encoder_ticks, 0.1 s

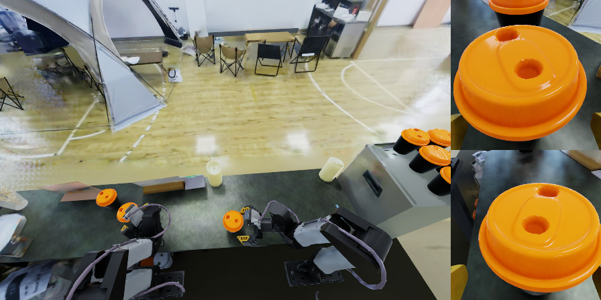R joints 37 87 11 50 -38 -18, 179 -41 62, 18 92 -35, 98 -19 0, 94. L joints -2 76 8 30 -48 -30, 253 429 56, 55 74 -39, 80 -60 1, 94. Camera -61 28 850, 65 -3 -76, -7 -100 -2
2473,3042,2169,2615,1613,1849,94,2028,2910,2137,2395,1497,1703,94

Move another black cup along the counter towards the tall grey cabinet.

2481,3092,2182,2654,1641,1866,94,2059,2952,2139,2438,1521,1732,94
